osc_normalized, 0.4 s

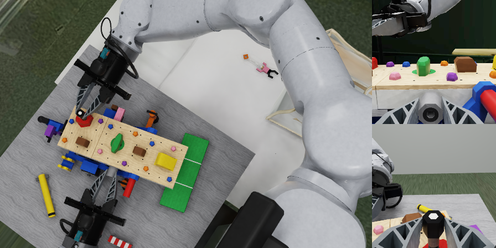R 454 -57 294, 2 96 -27, 100 -2 -2, 18. L 334 19 224, 25 -97 1, -97 -25 0, 20. Camera 124 22 1240, 13 -19 -97, -83 -56 0

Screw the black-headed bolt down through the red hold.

[0.001, -0.001, -0.024, -0.004, -0.001, -0.001, 1.00, 0.001, 0.002, 0.000, 0.000, 0.000, 0.000, 1.00]
